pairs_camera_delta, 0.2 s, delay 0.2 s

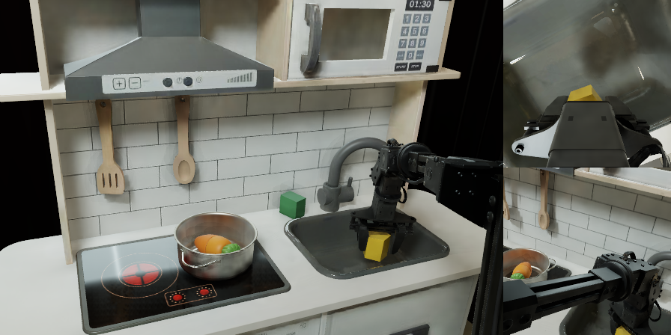R 204 122 771, -4 86 51, 99 8 -7, 38. Camera 418, 4 -92 -39

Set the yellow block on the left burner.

position x=-1 y=-16 z=-8 rotation rx=+0.8 ry=-0.5 rz=-0.2 grip=-38
